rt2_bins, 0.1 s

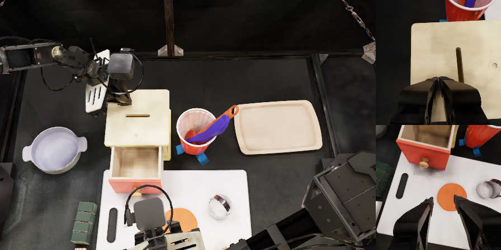R -87 13 130, 63 10 -77, 24 -97 7, 32. L 211 94 121, -2 -58 -81, -100 5 0, 0. Camera -219 -29 866, 44 -2 -90, -2 -100 2

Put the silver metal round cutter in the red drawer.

0 131 109 129 123 142 145 116 128 128 128 128 128 128 255
